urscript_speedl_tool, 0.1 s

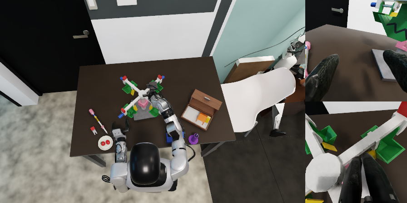R -9 993 576, -22 63 74, 96 1 28, 0. L -198 1094 408, -16 8 98, 96 -22 17, 71. Camera 1198, 1 89 45, 100 -1 0

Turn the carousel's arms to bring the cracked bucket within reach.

speedl(in_tool([0.023, 0.001, -0.021, 0.04, -0.05, -0.06]), a=5) # right
rq_move(255) # right
speedl(in_tool([0.000, 0.000, 0.000, 0.00, 0.00, 0.00]), a=5) # left
rq_move(0) # left
